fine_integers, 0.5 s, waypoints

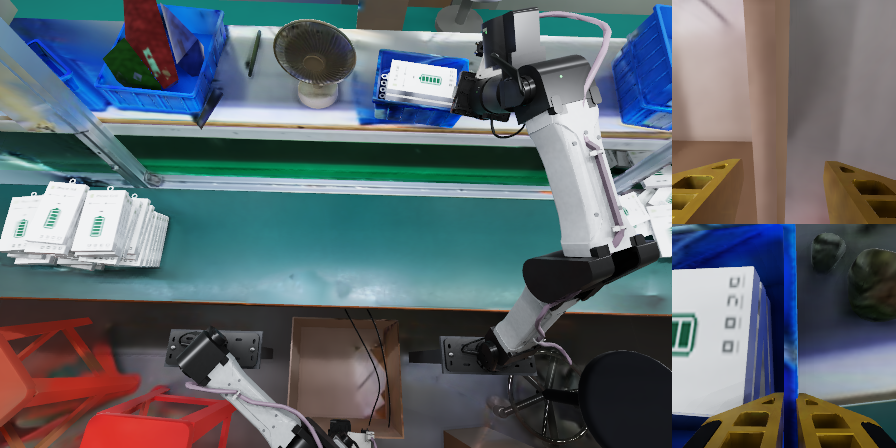R 453 -199 310, 62 0 -78, -13 -99 -10, 4. L -237 7 -410, 1 -8 -100, -100 0 -1, 40. Camera -15 51 823, 37 -1 -93, 2 -100 2
45335,-19939,31008,-29090,2382,-10097,377,-23727,741,-41023,21837,-21777,987,3981

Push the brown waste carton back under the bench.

45487,-19841,32012,-28675,2734,-10513,0,-23734,731,-41024,21825,-21771,989,3987
